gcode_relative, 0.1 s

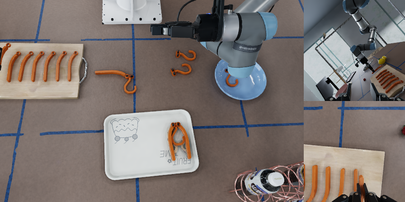R 374 -475 82, -1 9 -100, 3 -100 -9, 10. L 411 57 302, 0 -100 -2, -75 1 -66, 44. Camera 857 -12 814, -41 8 -91, 7 100 6

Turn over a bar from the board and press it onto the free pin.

T1 G91 G1 X3.0 Y25.7 Z11.7 A4.7 B0.5 C-1.7 S0.0
T2 G91 G1 X0.0 Y0.0 Z0.0 A0.0 B0.0 C0.0 S43.6
